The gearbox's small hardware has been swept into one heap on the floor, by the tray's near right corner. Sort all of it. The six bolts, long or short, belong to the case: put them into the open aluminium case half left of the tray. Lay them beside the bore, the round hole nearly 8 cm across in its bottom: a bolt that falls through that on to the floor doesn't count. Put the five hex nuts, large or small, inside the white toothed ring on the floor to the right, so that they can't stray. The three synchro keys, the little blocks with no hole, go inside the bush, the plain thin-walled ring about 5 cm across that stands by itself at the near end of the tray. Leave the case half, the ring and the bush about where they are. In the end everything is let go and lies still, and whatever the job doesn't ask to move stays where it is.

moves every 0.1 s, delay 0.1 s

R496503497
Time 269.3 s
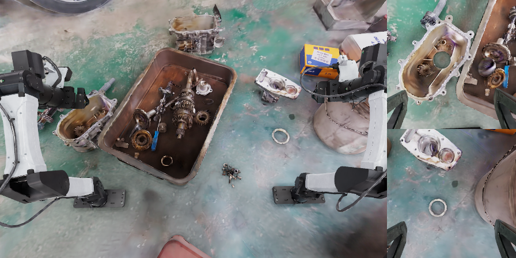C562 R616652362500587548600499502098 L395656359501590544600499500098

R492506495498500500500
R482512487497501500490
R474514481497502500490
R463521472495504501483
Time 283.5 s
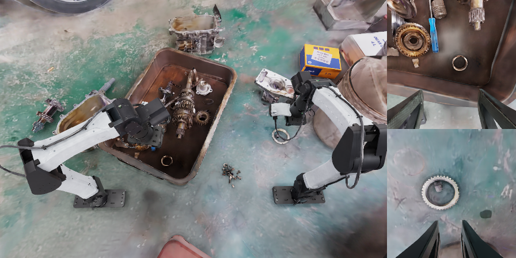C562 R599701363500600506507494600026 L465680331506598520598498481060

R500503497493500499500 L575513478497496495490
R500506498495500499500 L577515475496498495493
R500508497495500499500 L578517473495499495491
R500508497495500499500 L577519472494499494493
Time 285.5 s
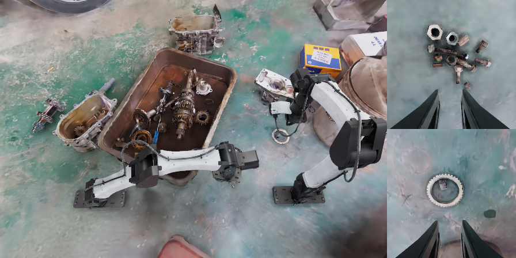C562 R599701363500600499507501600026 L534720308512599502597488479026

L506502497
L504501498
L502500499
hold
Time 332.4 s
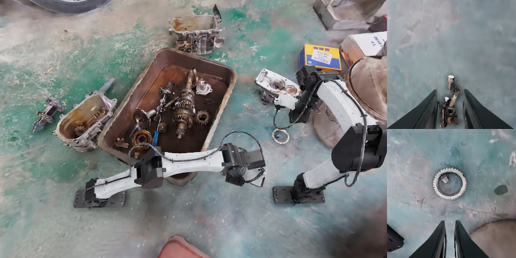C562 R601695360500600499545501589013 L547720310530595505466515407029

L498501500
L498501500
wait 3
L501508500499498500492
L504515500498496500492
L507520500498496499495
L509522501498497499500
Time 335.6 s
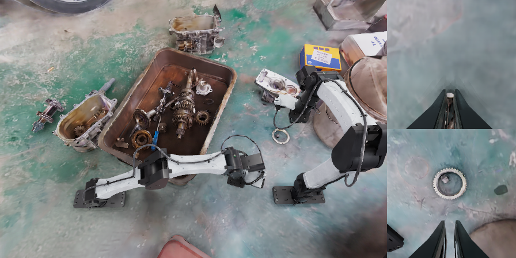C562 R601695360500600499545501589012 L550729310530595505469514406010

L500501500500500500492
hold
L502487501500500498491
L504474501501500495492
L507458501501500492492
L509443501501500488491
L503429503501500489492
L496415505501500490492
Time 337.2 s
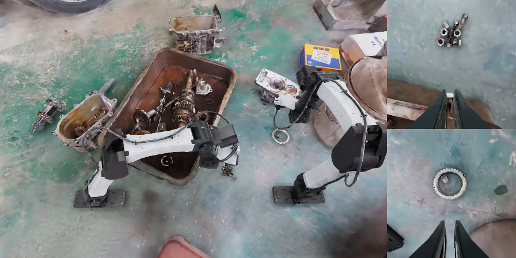C562 R601695360500600499545501589012 L515701321520598504486507401010

L426466523495482495492
L426467523496482495492
L425470523496482495492
L423473521496482496492
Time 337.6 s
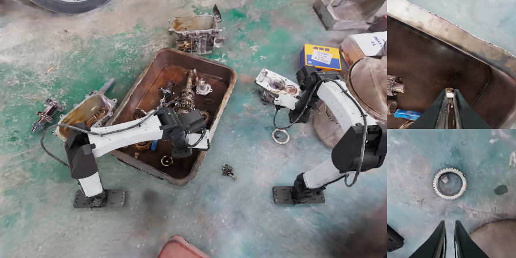C562 R601695360500600499545501589012 L489698330516599503508502400010

L424476520497483497492
L425477520498485497492
L425479520499486497492
L425480520500487497492
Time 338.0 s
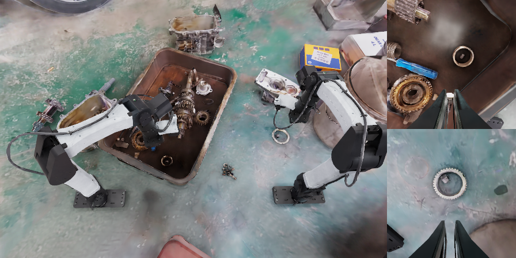C562 R601695360500600499545501589012 L461695338511599500533496406010

L425482519501488498492
L426483519502489499492
L426484519502490499492
L425485519503490500492
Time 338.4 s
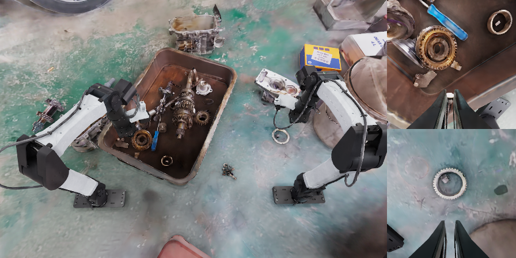C562 R601695360500600499545501589012 L434693346508600497554493416010

L425484520504491501492
L426483522505491503492
L426483526506491504492
L425484527505491505492
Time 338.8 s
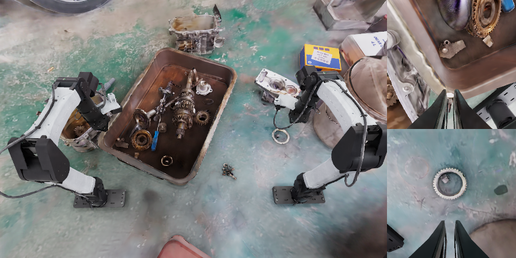C562 R601695360500600499545501589012 L408692353507600496570492429010

L430486523504492505492
L436488521503493506492
L451498512500495505492
L462507507497497504492
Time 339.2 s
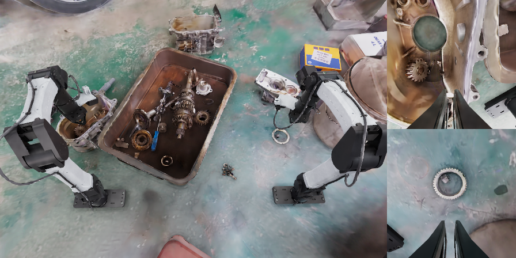C562 R601695360500600499545501589012 L385693360504600494580493441010

L478523498492500501492
L487533494489501500492
L495538489486502499492
L498539485484502498492
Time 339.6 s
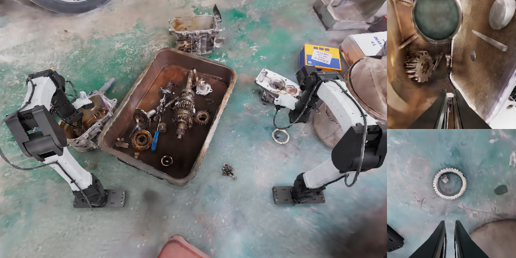C562 R601695360500600499545501589012 L379704358506598479582484445010

L498533489490502499492
L498527494496501500492
L498515497
L498508499
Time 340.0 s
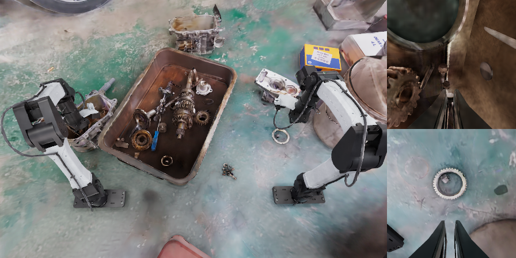C562 R601695360500600499545501589012 L379718355508593465581473448010

L498501500
L498496501
L498494501
L498494501503501501492
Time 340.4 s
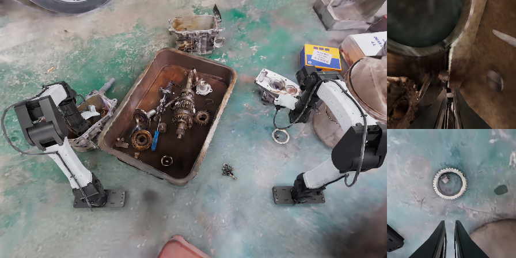C562 R601695360500600499545501589012 L379721354508593465581473448010

L498494502503501501492
L498494501503501501492
L498494502503501501492
L498494501
L498494502
L498494502
L499494502
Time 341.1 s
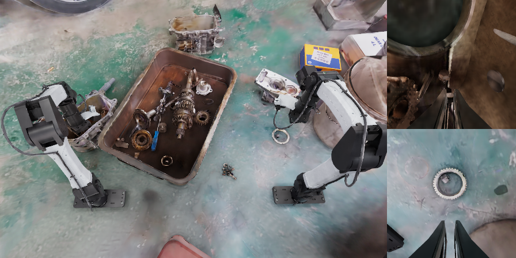C562 R601695360500600499545501589012 L379721354508593465581473447010

L499496501
L499498501
hold
hold
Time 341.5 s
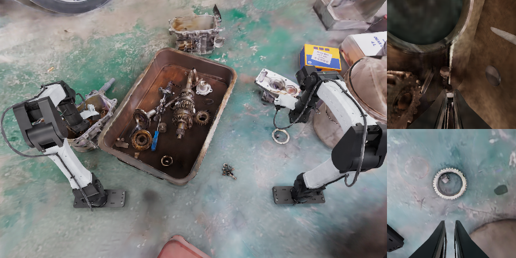C562 R601695360500600499545501589012 L378720355507594467581475446009

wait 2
L500500500500500500514
L500500500500500500510
L500494500500500500506
L500489500
L499474504504500501500
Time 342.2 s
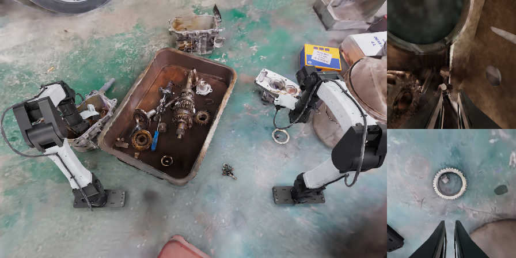C562 R601695360500600499545501589012 L378719354507594467581475447019

L498459509509500502500
L496444518518500504500
L495436522524500505500
L502440518522501504510
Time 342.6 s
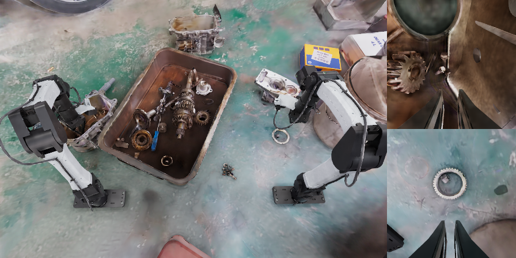C562 R601695360500600499545501589012 L377707357504597477581484444019

L509447513519503501510
L528464504513507498505
L542475498509512497500
L564487488505517495500
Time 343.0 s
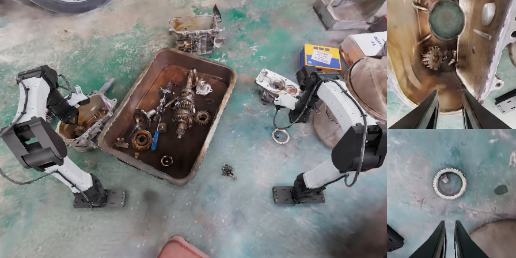C562 R601695360500600499545501589012 L379691360498600498580500439028

L575498477501520493500
L582505472499520493500
L583506471499519493500
L583506471499518493500
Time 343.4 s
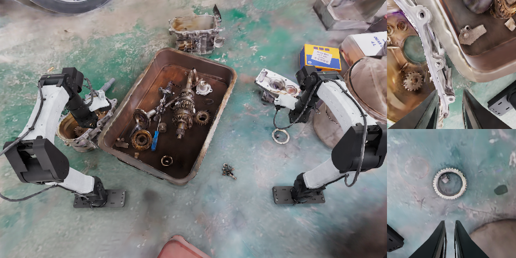C562 R601695360500600499545501589012 L403688353500600502560501420028

L582506472499517494500
L581506472499516494500
L581506471499516494500
L580506470499515495500
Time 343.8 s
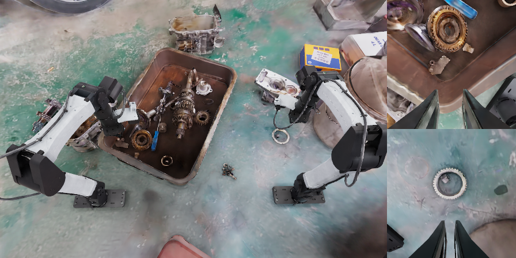C562 R601695360500600499545501589012 L431689345505600503535501407028

L580506469498515495500
L580508470498515496500
L582506473499515497500
L584504473500516497500
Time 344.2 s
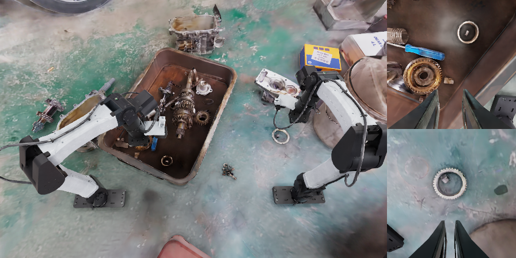C562 R601695360500600499545501589012 L457691336510599504511503401028

L584504473500516497500
L583506473501517497500
L582507473502518497500
L582511473503519497500
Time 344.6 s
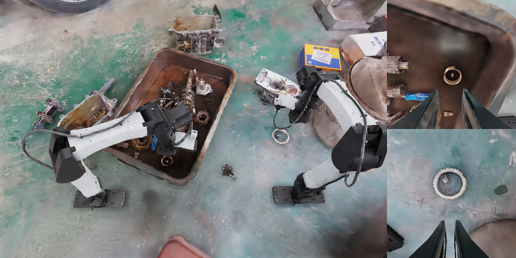C562 R601695360500600499545501589012 L484692328514599503488505401028

L582516474504520498500
L579525474504521499500
L577532474505522499500
L572539475505523499500
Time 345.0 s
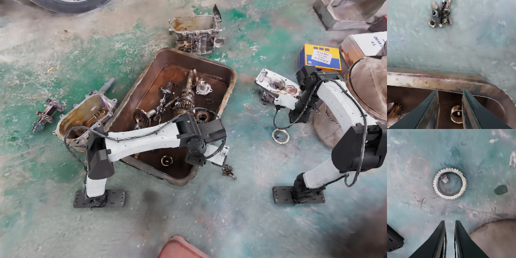C562 R601695360500600499545501589012 L511696320519598503467509406028

L568543475505523499500
L559542478505521499500
L552541480505519499500
L538538485504514500500
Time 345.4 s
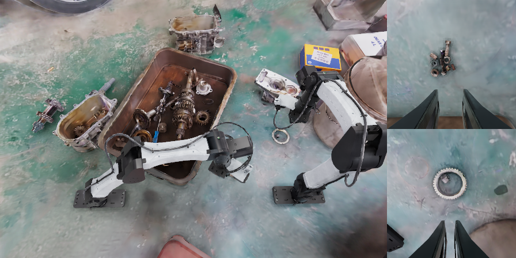C562 R601695360500600499545501589012 L533707313522597503447515417028

L527538489502510502500
L515533492501506503500
L508529494501503503500
L504521493500502503500
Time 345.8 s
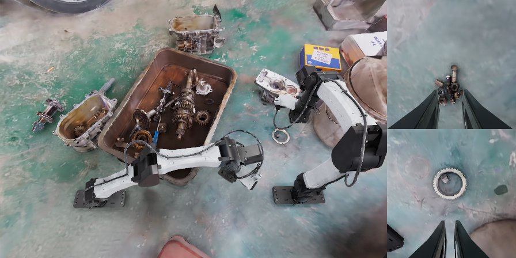C562 R601695360500600499545501589012 L541715312523597504440517422028

L504516493
L503516492
L502516492500502503500
L502516492500502503500
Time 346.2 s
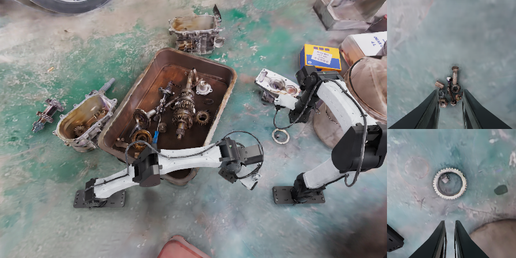C562 R601695360500600499545501589012 L542716312523597504440518422028

L501514493
L499508496
hold
L501498501
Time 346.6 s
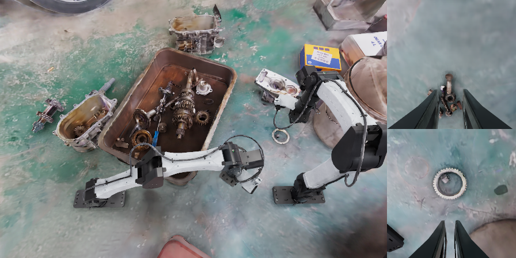C562 R601695360500600499545501589012 L542720310521598503438516423028

L500498501
hold
hold
hold
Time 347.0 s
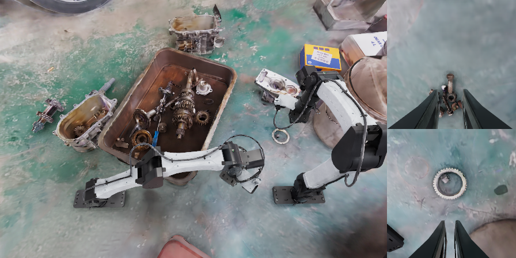C562 R601695360500600499545501589012 L542720310521598504438516423028

L500508501500500500494
L502515502500499501494
L502522502
L502527502
L503524502
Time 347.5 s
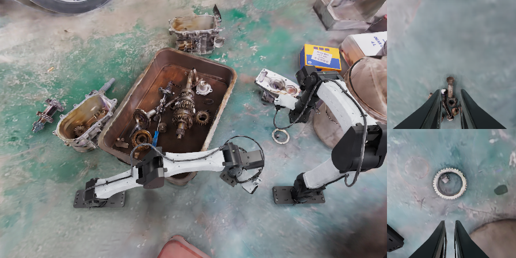C562 R601695360500600499545501589012 L543723310521598504438517424023

L500521501
L498517501
L497515501
L497512501
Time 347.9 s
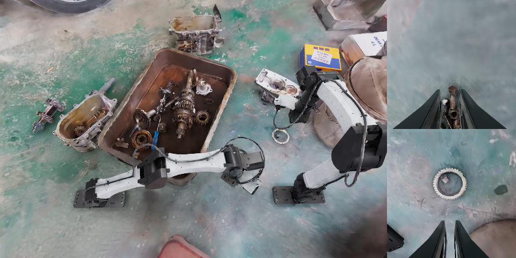C562 R601695360500600499545501589012 L544726311522597504438517424023

L497511501
L497511501
L497510501
L497509500
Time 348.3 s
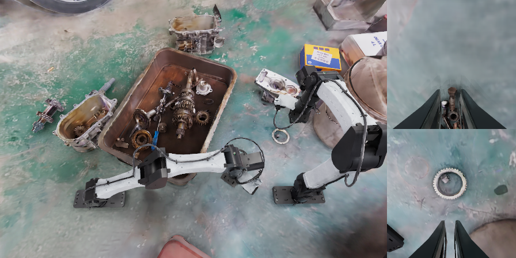C562 R601695360500600499545501589012 L544727311522598504438517424023

L498506500
L499503500
hold
hold
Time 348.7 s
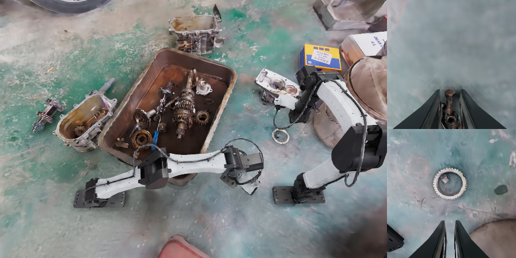C562 R601695360500600499545501589012 L544728310520598504438516424023

L500501500500500501478
L500501500500500501478
L500500500500500500492
L500500500500500500492
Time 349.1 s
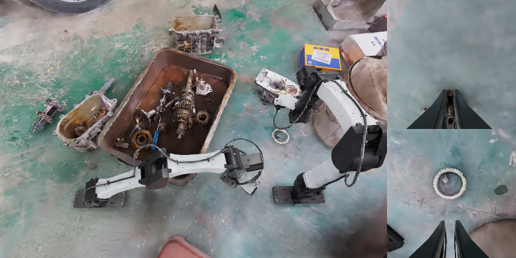C562 R601695360500600499545501589012 L544729310520598504438516423009

L500500500500500500492
hold
L502487500501500498492
L505474500501500495492
L507460501501500492492
L509446502502500488492
L503438504502500488492
L497432506501500489492
L481430510501500492492
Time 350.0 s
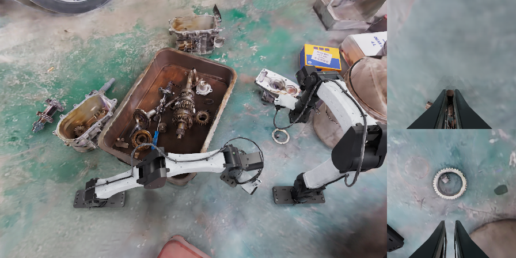C562 R601695360500600499545501589012 L543724311522597504438518424009

L466434514500500496492
L450433521500498498492
L441430525499496498492
L434434525498492497492
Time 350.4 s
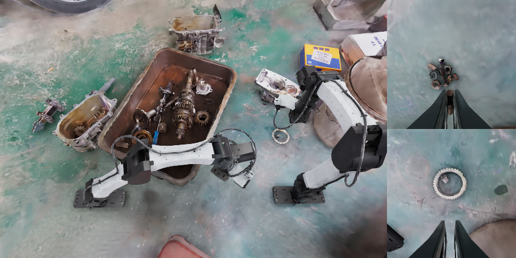C562 R601695360500600499545501589012 L531711315520598505440516422009

L431441524497488496492
L426455523495484497492
L424467522494480498492
L422475521493476498492
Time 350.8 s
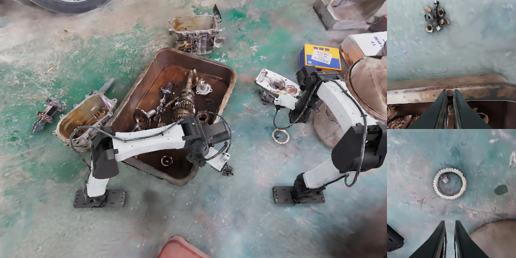C562 R601695360500600499545501589012 L507698324517598506450514414009

L422478520493474498492
L423479519493473497492
L423480519494472497492
L423482518495472497492
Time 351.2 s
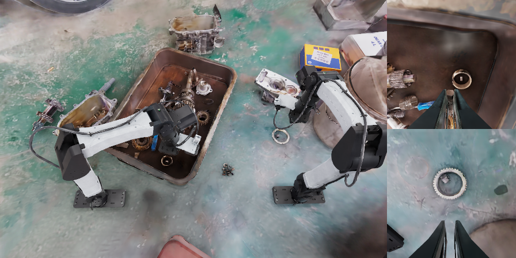C562 R601695360500600499545501589012 L480695332512599504476507403009

L424484518495473497492
L425485518496474498492
L426487518497475498492
L426488517498476498492
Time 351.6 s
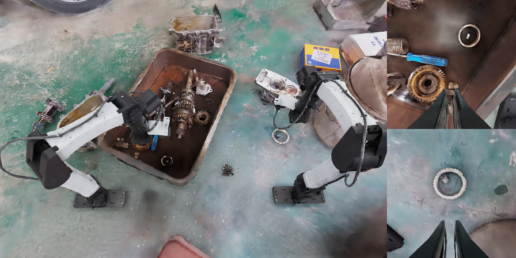C562 R601695360500600499545501589012 L453693340509600502510501400009

L426489517498477499492
L427489517499479499492
L427490517500480500492
L427489518501480500492
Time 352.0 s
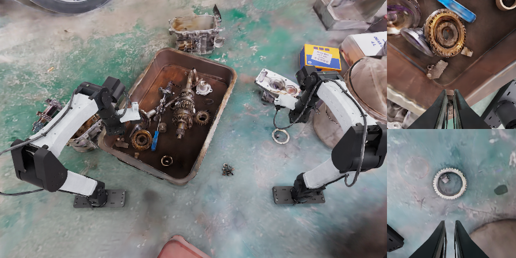C562 R601695360500600499545501589012 L425692348505600499542497409009

L427488520501480501492
L428487524502481502492
L428488525502481504492
L434491521502483504492
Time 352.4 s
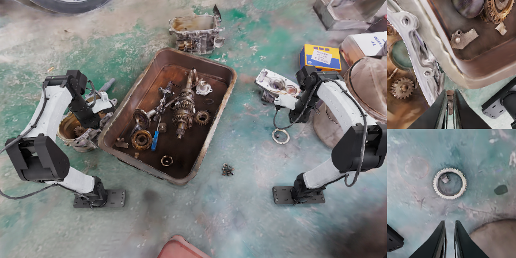C562 R601695360500600499545501589012 L400691354504600498566495425009

L440493518501484504492
L453503511497488503492
L464512505493491502492
L480528495487495501492
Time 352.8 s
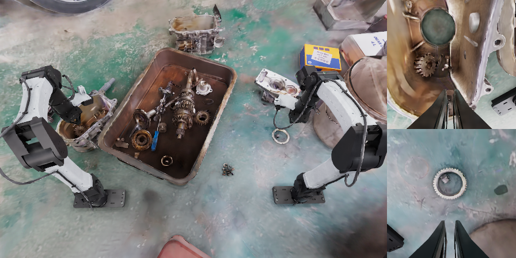C562 R601695360500600499545501589012 L380693359502600494580494440009

L489538488483498500492
L496541484481499499492
L499543480479499499492
L499537485485499500492
